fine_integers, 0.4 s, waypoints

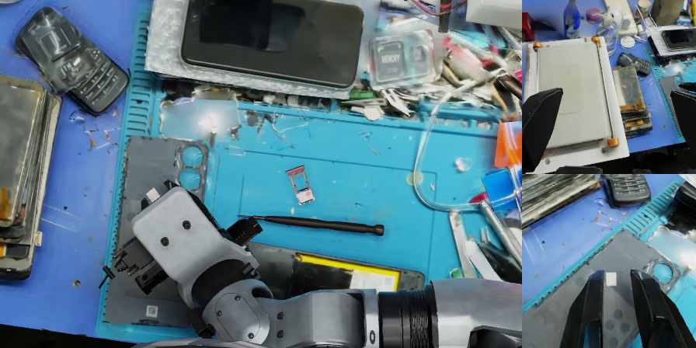R 200 71 25, 64 50 -58, 62 -79 1, 19. L 150 288 272, 77 -27 -58, -32 -95 2, 82. Camera 147 -5 860, 9 -1 -100, 2 -100 1
19995,7085,2530,-24199,-8426,-12450,1863,15047,28802,27226,26221,-4192,13480,8174

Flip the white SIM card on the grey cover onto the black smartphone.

19714,7286,976,-24121,-8449,-12383,1934,15046,28798,27229,26221,-4195,13476,8180
